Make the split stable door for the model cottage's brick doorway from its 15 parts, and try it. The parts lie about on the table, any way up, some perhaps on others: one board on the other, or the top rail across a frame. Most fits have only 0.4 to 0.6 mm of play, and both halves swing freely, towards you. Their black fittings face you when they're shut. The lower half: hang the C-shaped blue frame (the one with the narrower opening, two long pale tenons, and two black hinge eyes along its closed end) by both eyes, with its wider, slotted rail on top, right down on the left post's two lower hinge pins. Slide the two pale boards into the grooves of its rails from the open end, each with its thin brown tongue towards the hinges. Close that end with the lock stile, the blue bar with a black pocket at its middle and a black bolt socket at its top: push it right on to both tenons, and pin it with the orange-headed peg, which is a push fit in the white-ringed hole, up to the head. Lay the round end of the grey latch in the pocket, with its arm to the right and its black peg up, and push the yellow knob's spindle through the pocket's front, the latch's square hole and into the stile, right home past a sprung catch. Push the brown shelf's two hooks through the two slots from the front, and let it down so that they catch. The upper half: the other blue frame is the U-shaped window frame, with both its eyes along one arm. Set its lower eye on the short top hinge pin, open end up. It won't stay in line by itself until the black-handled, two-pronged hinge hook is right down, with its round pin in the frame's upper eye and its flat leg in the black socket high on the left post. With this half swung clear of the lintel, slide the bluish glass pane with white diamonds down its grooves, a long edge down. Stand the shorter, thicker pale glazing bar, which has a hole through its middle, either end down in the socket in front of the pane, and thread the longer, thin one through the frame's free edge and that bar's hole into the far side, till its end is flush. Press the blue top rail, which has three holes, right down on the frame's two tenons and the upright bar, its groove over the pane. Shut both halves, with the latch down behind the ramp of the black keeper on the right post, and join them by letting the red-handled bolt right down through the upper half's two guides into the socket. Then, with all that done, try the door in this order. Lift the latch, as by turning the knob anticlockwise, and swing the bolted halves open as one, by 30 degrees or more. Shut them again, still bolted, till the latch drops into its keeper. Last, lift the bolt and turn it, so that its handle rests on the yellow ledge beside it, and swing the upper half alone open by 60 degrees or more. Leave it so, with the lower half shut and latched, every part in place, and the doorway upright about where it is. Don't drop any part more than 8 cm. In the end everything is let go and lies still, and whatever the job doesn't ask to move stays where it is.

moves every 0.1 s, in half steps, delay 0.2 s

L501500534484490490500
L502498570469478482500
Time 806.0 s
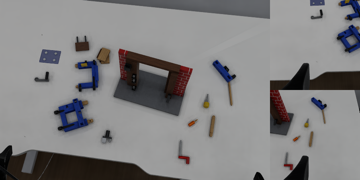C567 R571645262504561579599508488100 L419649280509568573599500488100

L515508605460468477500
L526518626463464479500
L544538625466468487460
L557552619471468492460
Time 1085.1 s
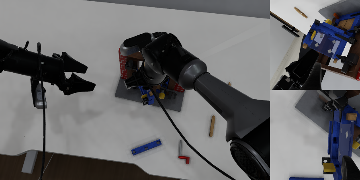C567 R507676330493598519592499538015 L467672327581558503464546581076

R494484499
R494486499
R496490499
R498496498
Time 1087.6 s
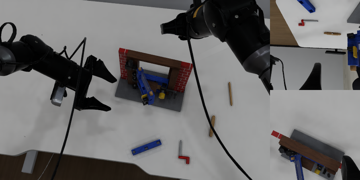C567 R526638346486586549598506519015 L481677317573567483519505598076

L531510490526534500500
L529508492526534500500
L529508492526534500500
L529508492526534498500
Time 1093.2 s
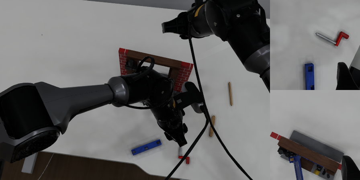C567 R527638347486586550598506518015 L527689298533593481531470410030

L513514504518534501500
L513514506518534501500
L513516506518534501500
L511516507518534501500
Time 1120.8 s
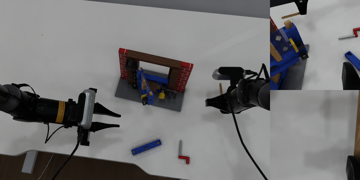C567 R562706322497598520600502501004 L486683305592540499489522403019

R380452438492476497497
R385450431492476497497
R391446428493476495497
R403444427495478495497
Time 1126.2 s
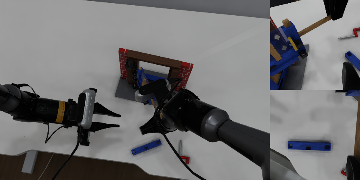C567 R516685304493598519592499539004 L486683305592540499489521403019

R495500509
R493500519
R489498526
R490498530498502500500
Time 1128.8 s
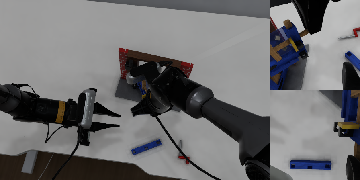C567 R511685315493598517593500538004 L486683305592540499489521403019

R498500502502498500514
R498500500502498500511
R498500500502498500506
hold
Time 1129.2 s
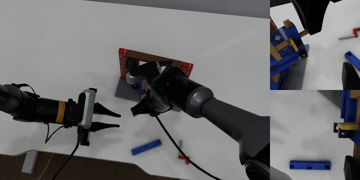C567 R511685315493598517593500538015 L486683305592540499489521403019

hold
hold
R503480492498500500500
R504458485496502501500
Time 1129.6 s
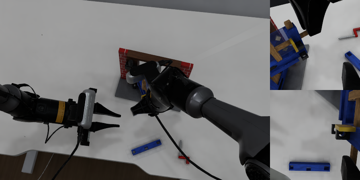C567 R511685316493598518592499538015 L486683305592540499489521403019

R504462485
R504474487
R503488492
R501492492
R499492492
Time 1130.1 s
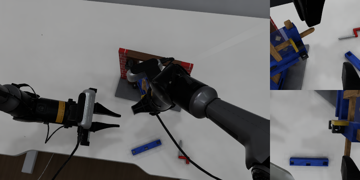C567 R512681315494598518592499538015 L486683305592540499489521403019

R499492494
R499494496
R499496496
hold
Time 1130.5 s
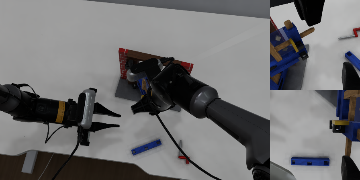C567 R511680315493598518593500537015 L486683305592540499489521403019

hold
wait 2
R524506515519510493500 L476500530500488500500
R549512530537520487500 L454498559500476500500
R549514534555522492485 L440496575500468500500
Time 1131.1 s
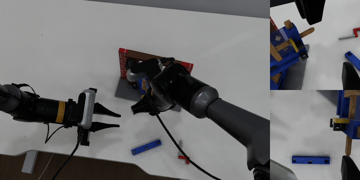C567 R512680314494598517593499537015 L486683305592540499490521403019

R537512533565514503485 L437496573502468500500
R499518494549498521500 L458494546502480500500
R472528455531484534500 L479494523502490500500
R463532436510480531500 L495494509
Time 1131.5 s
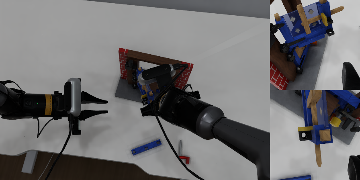C567 R519681317501590544596487525000 L477684316590541514506521402019

R467532434497482525500 L499494504
R476520469494486513500 L499494504
R482512499495492507500 L499494504
R491508507 L500496502
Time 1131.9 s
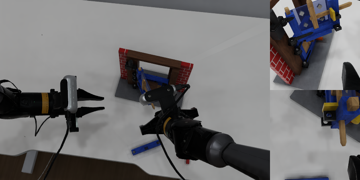C567 R515685309484584551595499532000 L475683317590541517508521403019

R497508506
R498510502
R498510500
R498510500
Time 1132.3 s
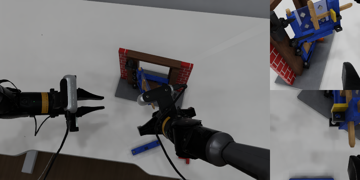C567 R513685310481584550594500534000 L475683317590541517509522403019

R500508500
R500506500
R500504500
hold
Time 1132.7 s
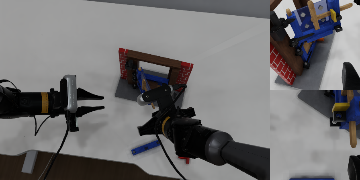C567 R513686310481585550594501534000 L475683317590541517509522403019

hold
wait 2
R499498504
R497498508
R494496513
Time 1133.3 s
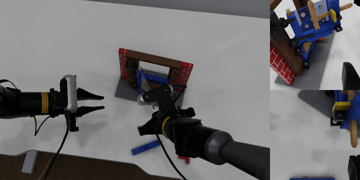C567 R513686310481585549594501535000 L475683317590541517509522403019

R492498517
R493498519
R495498521
R495498521
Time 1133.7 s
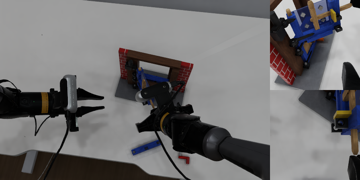C567 R512686312480585549594502535000 L475683317590541517509522403019

R495500521
R495500519
R494500517
R496498515
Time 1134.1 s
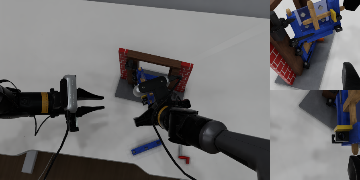C567 R510686316480585549594502535000 L475683317590541517509522403019

R500500512
R503500508
R505500503
R503498504
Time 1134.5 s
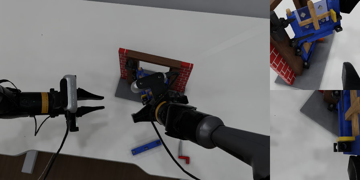C567 R509686318480585549594502535000 L475683317590541517509522403019

R503498504
R505498503
R503498504
hold
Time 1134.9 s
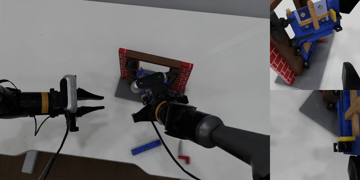C567 R510686318480585549594502535000 L475683317590541517509522403019

hold
hold
hold
R504498485
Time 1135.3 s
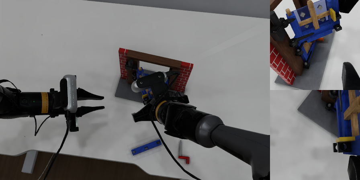C567 R510686318481585549594501534000 L475683317590541517509522403019

R512500472
R510500472
R507502477
R500502482
R500502484
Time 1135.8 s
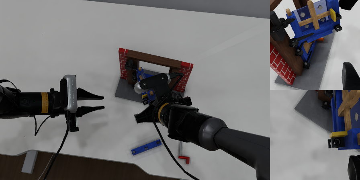C567 R512685317482585550595501532000 L475683317590541517509522403019

R500504484
R500504484
R498504488
R499502492
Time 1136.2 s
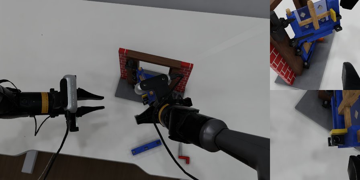C567 R512685316482585550594501533000 L475683317590541517509522403019

hold
hold
hold
hold
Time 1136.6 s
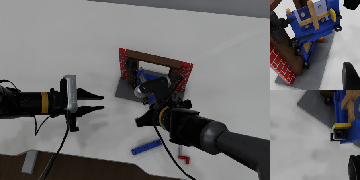C567 R512686315481585549594501534000 L475683317590541517509522403019

R518512487500480484500
R537526473497458466500
R549538459494440454500
R556542452487436451500
R557540448483434452536
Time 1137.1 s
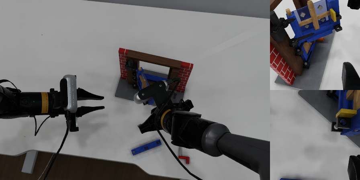C567 R514688312482587546587492548000 L475683317590541517509522403019

R555540444480432454536
R544536452478430461526
R531534459477428465507
R510534472474426471500
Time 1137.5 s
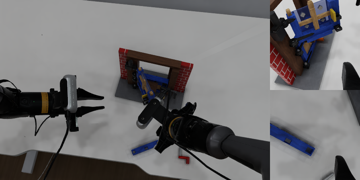C567 R520694304489594533558479579032 L475683317590541517509522403019

R495534480471424478500
R474528487470424490500
R464526485470422500500
R451522483473424510500
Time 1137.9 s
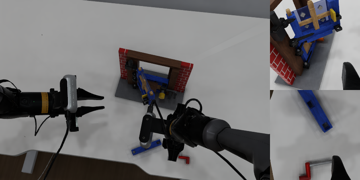C567 R521699299492598517516484598036 L475683317590541517509522403019

R445520481474426516500
R456532486482450515500
R470544490487472510500
R485536494492492503500
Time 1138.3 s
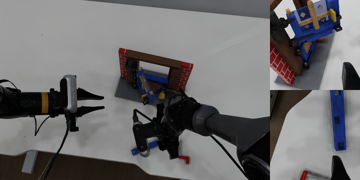C567 R513702297484599499474496596036 L475683317590541517509522403019

R492520501
R493506505
R493502505
R493502505
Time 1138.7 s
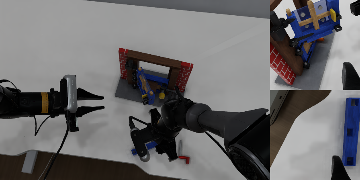C567 R512707295483598493465501594036 L475683317590541517509522403019

R493502505
R494502503
hold
hold
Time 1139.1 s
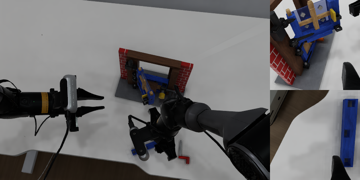C567 R511707296482598494466500594036 L475683317590541517509522403019

hold
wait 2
R498514502
R496528503
R494540501
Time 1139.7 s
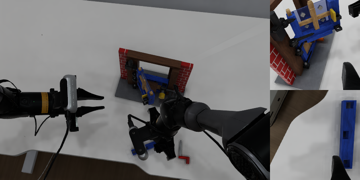C567 R511708296482598493467501594036 L475683317590541517509522403019

R492542501
R492536499
R492530499
R494516501
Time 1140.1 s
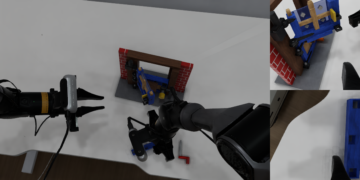C567 R510714296483598492467501594036 L475683317590541517509522403019

R496508501
R496502501500498502471
R498500500500498502471
R498500500500498502484
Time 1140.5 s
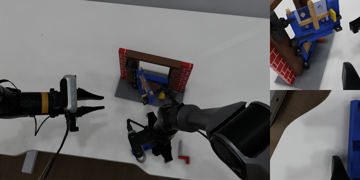C567 R510717296482598493467501594030 L475683317590541517509522403019

R500500498502498500493
R500500500502500500493
R500500500500500500493
hold
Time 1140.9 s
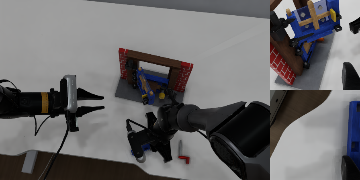C567 R509717296481598493466500594015 L475683317590541517509522403019

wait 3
R500478498
R500458500
R497422492495514495490
R496396484490526489490
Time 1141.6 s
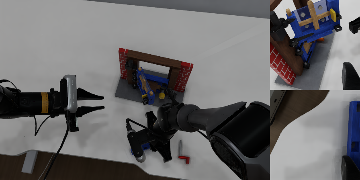C567 R509715297481598494467499594015 L475683317590541517509522403019

R508372483491544479490
R520360483494556471490
R537360489501566464490
R550366493507570463490
